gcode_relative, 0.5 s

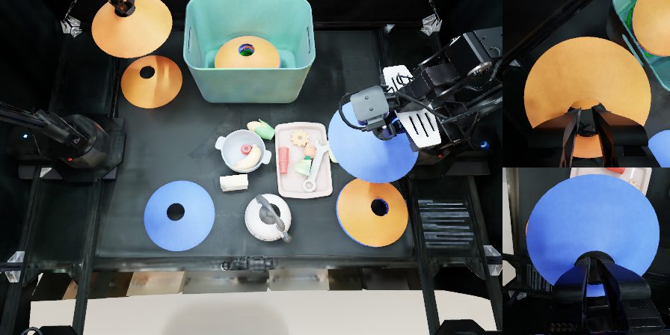R -75 -245 273, -3 13 -99, 98 22 0, 7. L 231 291 273, 10 -6 -99, -59 -81 -1, 11. Camera -318 18 814, 31 -1 -95, -1 -100 1

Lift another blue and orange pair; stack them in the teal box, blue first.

T1 G91 G1 X61.4 Y41.8 Z-0.1 A0.0 B-0.2 C-7.8 S44.7
T2 G91 G1 X0.0 Y0.0 Z0.0 A0.0 B0.0 C0.0 S44.9
